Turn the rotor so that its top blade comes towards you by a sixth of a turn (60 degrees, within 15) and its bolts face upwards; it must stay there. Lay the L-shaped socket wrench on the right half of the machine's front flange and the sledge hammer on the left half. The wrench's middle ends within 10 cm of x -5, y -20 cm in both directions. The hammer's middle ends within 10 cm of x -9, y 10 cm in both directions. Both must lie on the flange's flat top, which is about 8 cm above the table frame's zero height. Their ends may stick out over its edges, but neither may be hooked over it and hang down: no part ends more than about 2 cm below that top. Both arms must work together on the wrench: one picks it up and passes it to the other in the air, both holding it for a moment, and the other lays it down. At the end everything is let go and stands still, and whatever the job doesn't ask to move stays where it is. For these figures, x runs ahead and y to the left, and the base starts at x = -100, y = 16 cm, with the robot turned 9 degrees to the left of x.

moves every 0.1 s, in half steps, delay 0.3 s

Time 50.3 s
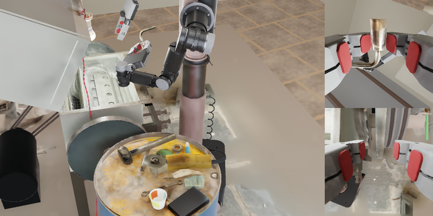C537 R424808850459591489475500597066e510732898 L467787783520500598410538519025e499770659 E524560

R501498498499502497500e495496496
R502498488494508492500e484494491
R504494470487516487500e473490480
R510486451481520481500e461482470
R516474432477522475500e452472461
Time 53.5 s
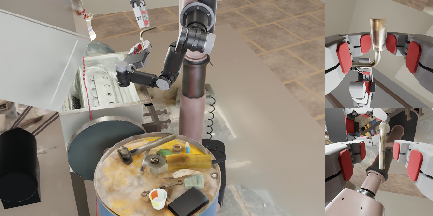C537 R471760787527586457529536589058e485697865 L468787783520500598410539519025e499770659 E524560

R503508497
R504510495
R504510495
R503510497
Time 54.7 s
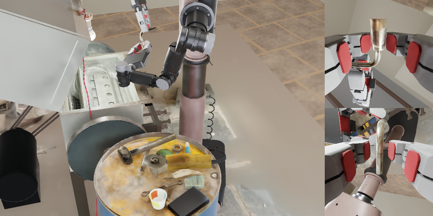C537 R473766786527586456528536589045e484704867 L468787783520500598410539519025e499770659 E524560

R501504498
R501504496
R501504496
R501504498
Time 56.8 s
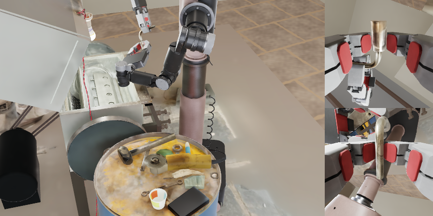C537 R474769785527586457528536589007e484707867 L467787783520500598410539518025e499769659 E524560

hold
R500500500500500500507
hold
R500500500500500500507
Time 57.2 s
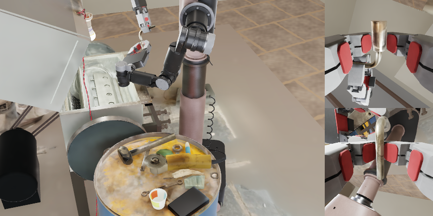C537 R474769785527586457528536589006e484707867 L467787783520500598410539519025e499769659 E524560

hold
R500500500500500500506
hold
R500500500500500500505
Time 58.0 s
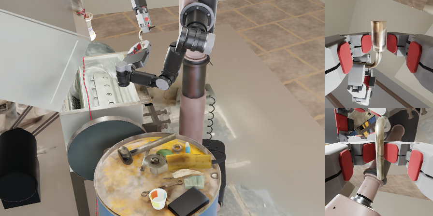C537 R474769785527586457528536589007e484707867 L467787783520500598410539519025e499769659 E524560

R500500500500500500506
hold
R500500500500500500505
hold
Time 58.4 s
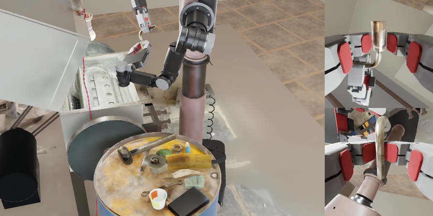C537 R474769785527586457528536589007e484707867 L467787783520500598410539518025e499769659 E524560

R500500500500500500508
hold
R500500500500500500506
hold
R500500500500500500507
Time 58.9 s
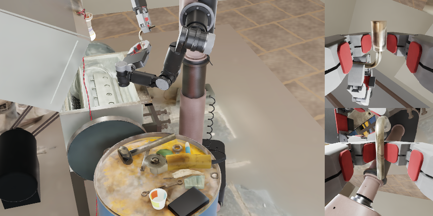C537 R474769785527586457528536589007e484707867 L467787783520500598410539518025e499769659 E524560

hold
R500500500500500500505
R500500500500500500505
R500500500500500500505
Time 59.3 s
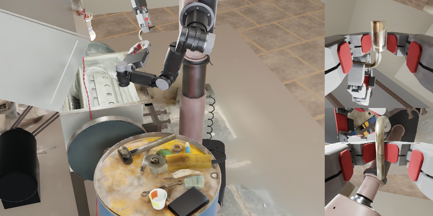C537 R474769785527586457528536589006e484707867 L467787783520500598410539518025e499769658 E524560

R500500500500500500505
hold
hold
hold
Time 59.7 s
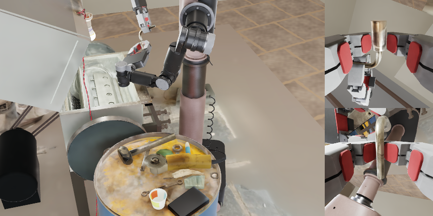C537 R474769785527586457528536589006e484707867 L467787783520500598410539518025e499769658 E524560

hold
L500500500500500500524
L500500500500500500524
L502500501500500500505
hold
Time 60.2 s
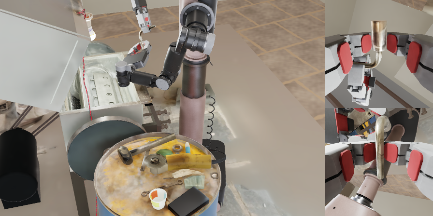C537 R474769785527586457528536589007e484707867 L467787783520500598410539518033e499769658 E524560

hold
hold
hold
hold
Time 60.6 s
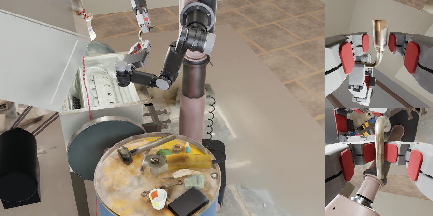C537 R474769785527586457528536589007e484707867 L467787783520500598409538519045e499769659 E524560

hold
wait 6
L499500497500500500523
L498500493500500500523
L497500484500500500506
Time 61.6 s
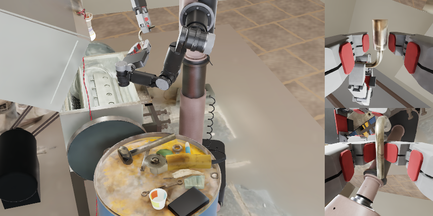C537 R474769785527586457528536589007e484707867 L467787783520500598409538519046e499769658 E524560

L495500477
L494500475
L492500472
L492500472
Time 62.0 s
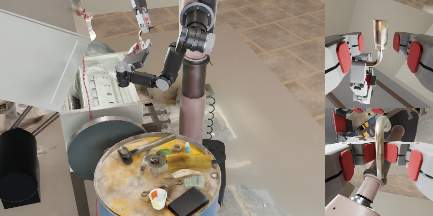C537 R474769785527586457528536589007e484707867 L467787782520499598410538519068e499769658 E524560

L494502481
L498498480
L500494475
L497494472
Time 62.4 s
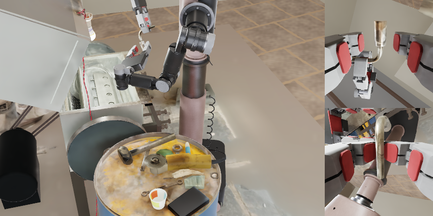C537 R474769785527586457528536589007e484707867 L466787776520499598410538519069e499770654 E524560

L499498472
L499496472
L500498481
R498500499 L502496482
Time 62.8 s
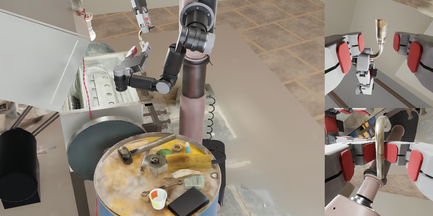C537 R474769785527586457528536589007e484707867 L465785770520499598409538519069e499770651 E524560

R496502499 L506490477
R496502499 L504490474
R496502499498502499500 L504490474
R498502499 L504492474
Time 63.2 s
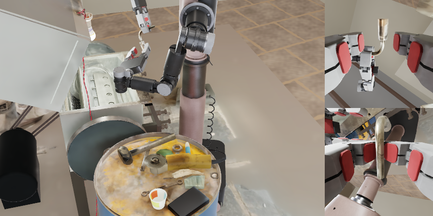C537 R474769785527586457528536589007e484707867 L465784766520499598409538519069e500770648 E524560

R498504499 L506490475
R496504499 L506490475
L504494482
R494504498499502502500 L503494484
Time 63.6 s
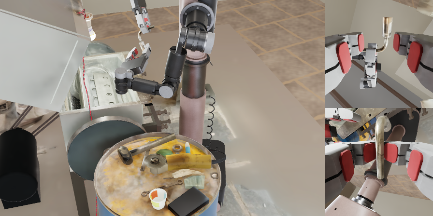C537 R473770784527586456529537588007e484708867 L467782760520499598409538519069e503771644 E524560

R491506497497504501500 L507490479
R491508497 L508488477
R491508497500502500500 L509488478
R491506497500504500500 L508488475
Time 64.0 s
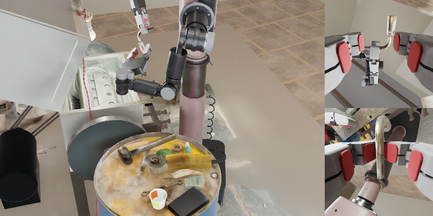C537 R472771784526586455530537588007e484708867 L468780756520499598409538519069e505772641 E524560

R491506497498504499500 L508488475
R491508497 L508488477
R494506498499502502500 L505492485
R490508499497504501500 L505492485
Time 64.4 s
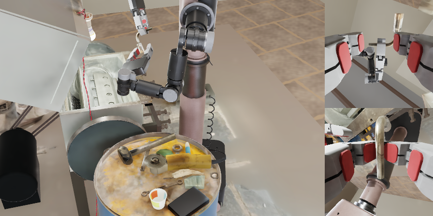C537 R470772783524585454532538587007e484709867 L469777752520499598409538519069e507772638 E524560

R484512497497506501500 L509488480
R485512495498506499500 L509488478
R485512495498506499500 L509488478
R489510496 L506490483
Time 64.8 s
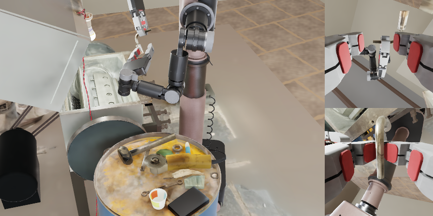C537 R468774782523585452534539585007e485711868 L471775747520499598409538519069e509772635 E524560

R487512496497504501500 L504496489
R483514494497506501500 L503498492
R484514497497506501500 L503496492
R487512496 L502496494
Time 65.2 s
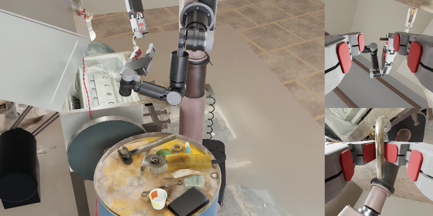C537 R465776782521584450537540584007e485713869 L473772743520499598409538519069e511772632 E524560

R489510496498504499500 L501498496
R489508496
R491510497500504500500
R490508499
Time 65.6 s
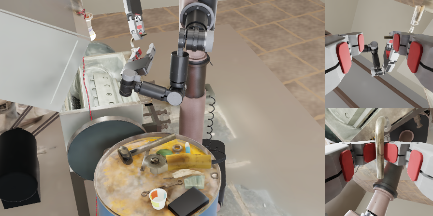C537 R462779781518583448540542581007e485716870 L473772742520499598409538519069e511772631 E524560

R492508497497502501500
R492508497
R494506500500502500500
R494506498500504500500
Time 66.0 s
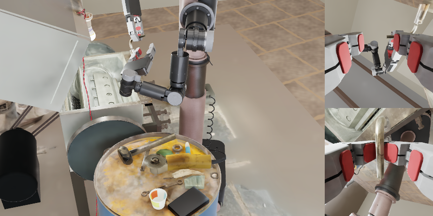C537 R459781780516583446543543579007e486717870 L473771742520499598409538519069e512772631 E524560

R494506498
R496504499
R498504499
R497506501
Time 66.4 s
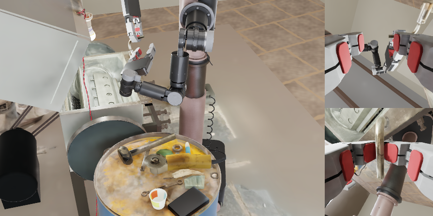C537 R458782779515582445544544578007e486718870 L473771742520499598409538519069e512772631 E524560

R498504499
R500504500
R500504500
R498506499
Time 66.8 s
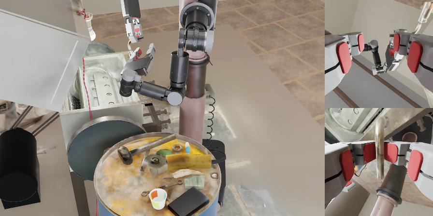C537 R457783780515583446545544578007e486719870 L473771742520499598409538519069e512772631 E524560

R498506499
R500504500
R500504500498502499500e502512501
R498504499e502514501
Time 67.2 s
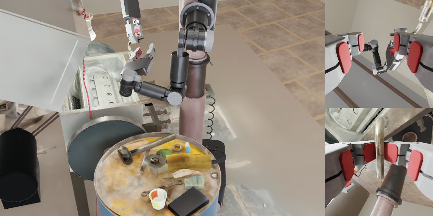C537 R457784779515582445545544578007e486719870 L473771742520499598409538519069e512772631 E524560

R500504500
R500504500
R498506499
R498502499
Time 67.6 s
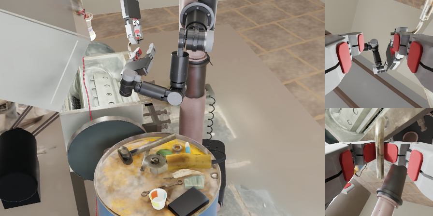C537 R457786779515582445546544577007e486721870 L473771742520499598409538519069e512772631 E524560

hold
hold
hold
R498510499
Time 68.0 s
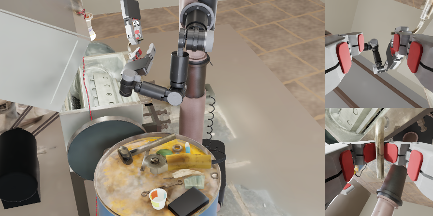C537 R457786779515582445546544577007e487722870 L473771742520499598409538519069e512772631 E524560

R494516498
R496516499
R501516498
R503516503502498501500
R502516507502496501500
R504516514501490503500
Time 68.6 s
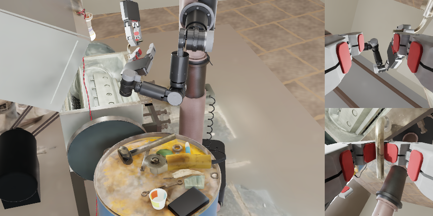C537 R456789779515582445546544577007e487723870 L473771742520499598409538519069e512772631 E524560

R508516521504486501500
R504508514504492501500
R502506513503492503500
R503510522505486504500
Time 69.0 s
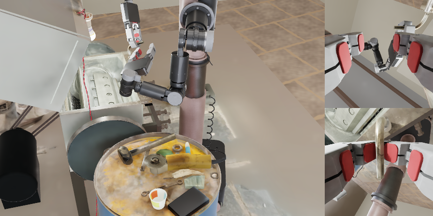C537 R457792781516583446541544580007e487724870 L473771742520499598409538519069e512772631 E524560

R503510524506484502500
R504510520506486502500
R502510520505486504500
R499512521506482506500
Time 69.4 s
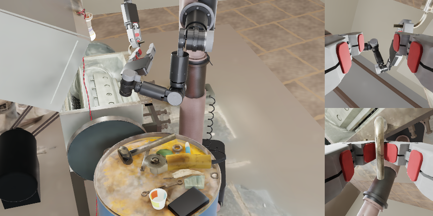C537 R458795785520585451532542585007e486722868 L473771742520499598409538519069e511772631 E524560

R499514523506482506500
R501510517503488503500
R499510515505488504500
R496514518506484506500
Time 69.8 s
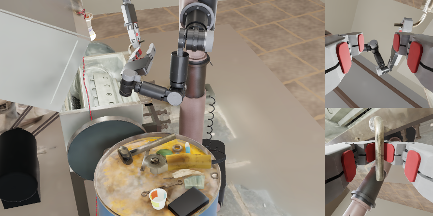C537 R458797790522587457521539590007e485720865 L473771742520499598409538519069e511772631 E524560

R496516520506484506500e497508484
R497512516505488504500e500510487
R496512511503488505500
R494516517504484508500
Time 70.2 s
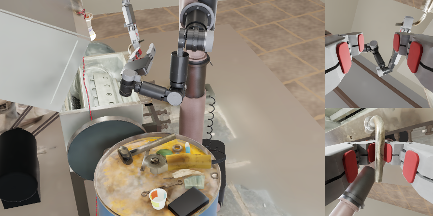C537 R458800795523590464507536593007e484719862 L473771742520499598409538519069e511772631 E524560

R494518519506484508500
R496512513504488506500
R494512511504488506500
R491518514506486508500
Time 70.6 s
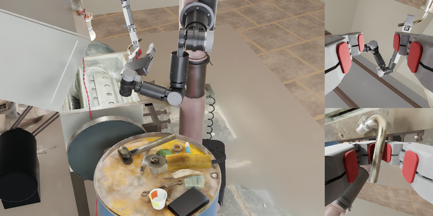C537 R457803798523592468497533594007e483720860 L473771742520499598409538519069e511772631 E524560

R491520514503486509500e502522492
R495512509503492505500e502522492
R494512504503492505500
R491514508504488508500
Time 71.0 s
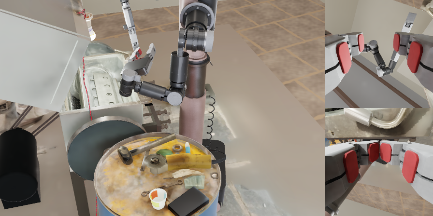C537 R455807802520595475484528595007e483721859 L473771742520499598409538519069e511772631 E524560

R493516508504488508500
R494510506501492504500
R494508504501494503500
R492512506503492505500e503520491
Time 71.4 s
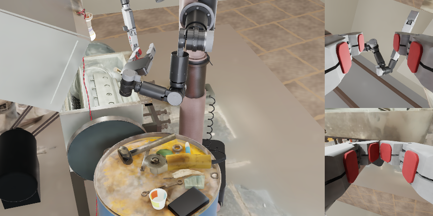C537 R453810803517596478475525593007e484724858 L473771742520499598409538519069e511772631 E524560

R494512506503492505500e505524491
R496510501501494504500
R497506501
R497506501501496503500
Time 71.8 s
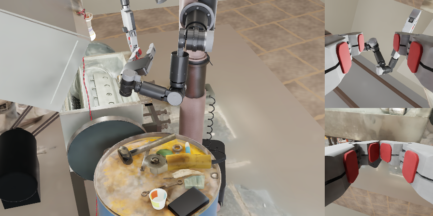C537 R452812805515597481469523592007e484726858 L473771742520499598409538519069e511772631 E524560

R495508503503494505500
R495508503501496504500
R495508503501496503500
R497506503e503512491
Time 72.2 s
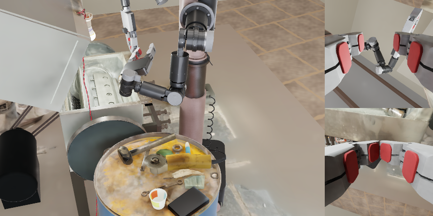C537 R451814805513598482465521591007e485728857 L473771742520499598409538519069e511772631 E524560

R497504501501498503500e504514493
R499504497499496502500
R497506501499496502500
R497504501
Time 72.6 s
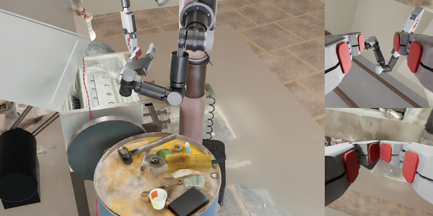C537 R450815806511598483462519590007e485730857 L473771742520499598409538519069e511772631 E524560

R497504501501498503500
R497504501
R498504499501498503500
R497504501
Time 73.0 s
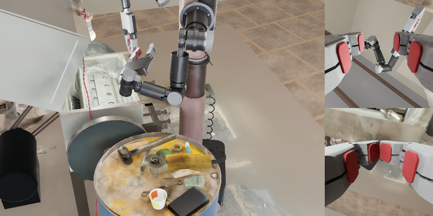C537 R449816805510598484459519589007e485731857 L473771742520499598409538519069e511772631 E524560

hold
R497502501500498500500
R498504499499496502500
R497504501e504512495
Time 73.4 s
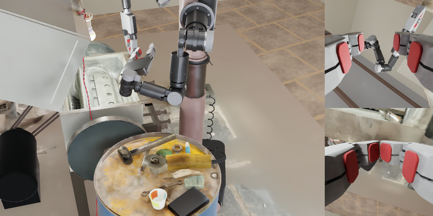C537 R449817805508598484458518589007e486732857 L473771742520499598409538519069e511772631 E524560

R497504501501498503500e503512492
R499504497
hold
hold
